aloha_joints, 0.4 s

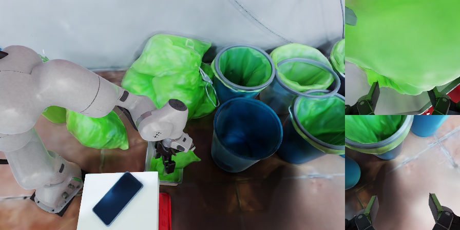R joints -3 -62 -8 -160 -4 125 -5, 346 -532 381, 46 0 -89, -2 -100 0, 88. L joints -29 10 -25 -135 -17 128 2, 211 87 92, -38 3 -92, -63 -74 24, 84. Camera -33 -78 1065, 44 21 -87, 42 -91 0
[-0.506, 0.182, -0.428, -2.364, -0.294, 2.239, 0.040, 0.96, -0.059, -1.087, -0.131, -2.801, -0.066, 2.176, -0.092, 1.00]

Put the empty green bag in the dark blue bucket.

[-0.518, 0.218, -0.427, -2.360, -0.282, 2.261, 0.025, 0.92, -0.059, -1.087, -0.131, -2.801, -0.066, 2.176, -0.092, 1.00]
